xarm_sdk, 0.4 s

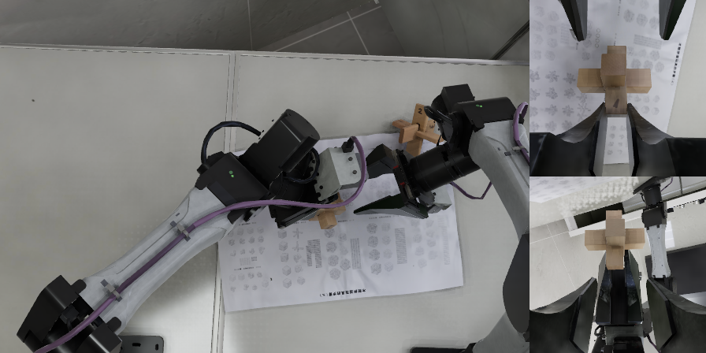R 274 -98 143, -37 78 -51, -93 -25 28, 52. L 252 -22 125, -3 -63 -77, -93 -26 25, 19. Camera 146 42 1028, 17 1 -99, 4 -100 0
right.set_servo_cartesian([273.9, -97.5, 143.0, 151.1, 54.4, -98.8])
right.set_gripper_position(510)
left.set_servo_cartesian([252.3, -22.0, 124.5, 162.0, -35.7, -63.8])
left.set_gripper_position(183)

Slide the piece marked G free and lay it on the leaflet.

right.set_servo_cartesian([268.6, -76.5, 131.1, 154.4, 54.5, -96.0])
right.set_gripper_position(511)
left.set_servo_cartesian([252.4, -22.1, 124.6, 162.0, -35.7, -63.8])
left.set_gripper_position(0)
